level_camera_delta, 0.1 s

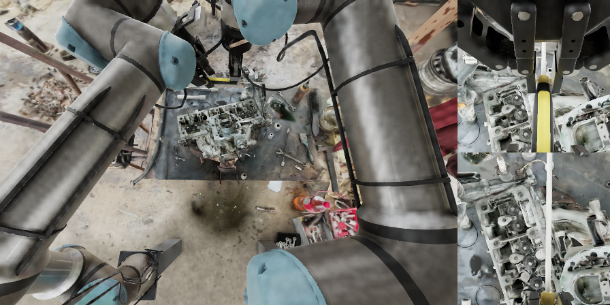R 21 421 374, -2 100 -1, -2 -1 -100, 18. L -51 425 375, 48 87 -1, -1 0 -100, 44. Camera 792, 2 95 31, 100 -2 0

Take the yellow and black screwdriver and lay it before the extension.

R497500501500500500483 L500500500500500500501
